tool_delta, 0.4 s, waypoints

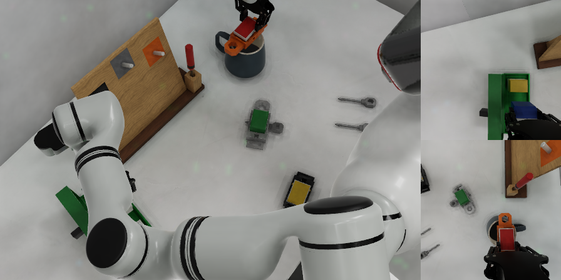R 86 948 833, -1 100 2, -76 -2 65, 33. L -175 1000 435, 1 100 -2, 77 1 63, 48. Camera 1079, 0 87 50, 100 0 0

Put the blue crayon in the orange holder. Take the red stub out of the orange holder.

R501500499500501500488 L500500500500500500488
